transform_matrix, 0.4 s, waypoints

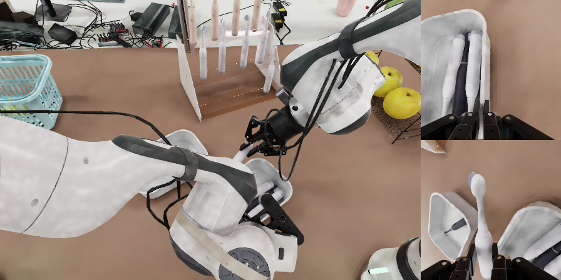R 310 -183 150, 0 61 -79, -43 -72 -55, 23. L 121 -187 62, 46 -20 -86, -77 -57 -28, 8. Camera -111 -69 769, 59 -1 -80, -2 -100 0
right matrix: 0.904 -0.427 -0.002 0.310 -0.337 -0.716 0.611 -0.183 -0.262 -0.552 -0.792 0.150; gripper: 0.023
left matrix: 0.436 -0.771 0.464 0.121 -0.795 -0.571 -0.203 -0.187 0.421 -0.281 -0.862 0.062; gripper: 0.008

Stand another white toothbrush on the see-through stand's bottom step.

right matrix: 0.975 0.018 0.222 0.413 -0.126 -0.778 0.615 -0.210 0.183 -0.627 -0.757 0.176; gripper: 0.000
left matrix: 0.434 -0.772 0.464 0.121 -0.796 -0.570 -0.204 -0.187 0.421 -0.281 -0.862 0.062; gripper: 0.000
